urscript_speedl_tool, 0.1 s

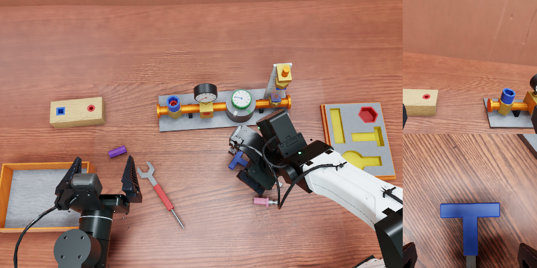R 100 856 241, -35 91 22, 55 1 83, 79. L -202 701 199, 3 6 100, 99 -11 -3, 100. Camera 896, -2 94 35, 100 2 0

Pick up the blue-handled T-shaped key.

speedl(in_tool([0.001, -0.002, 0.024, 0.00, 0.01, 0.03]), a=5) # right
rq_move(58) # right
speedl(in_tool([0.000, 0.000, 0.000, 0.00, 0.00, 0.00]), a=5) # left
rq_move(0) # left
